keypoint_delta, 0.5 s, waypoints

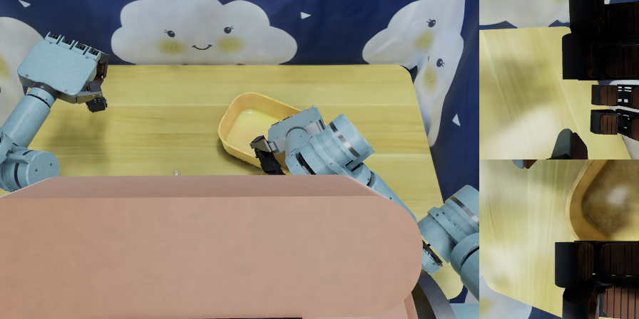R 132 777 367, 34 74 -58, -43 -43 -79, 143, tips -78 -43 124, -124 -202 93, -99 -215 89, -14 -81 61, 5 -92 52. L -292 679 497, -15 99 2, -10 -4 99, 21, tips -72 82 101, -70 109 105, -48 122 106, -12 82 60, 8 91 52. Camera 846, 1 90 44, 100 -1 0

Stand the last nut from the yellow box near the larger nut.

R502494497501502503495498497t501499500i498497497m500501501r500500500l500500501 L500500500500501504501501495t501501499i501499499m500499500r500501501l500500501
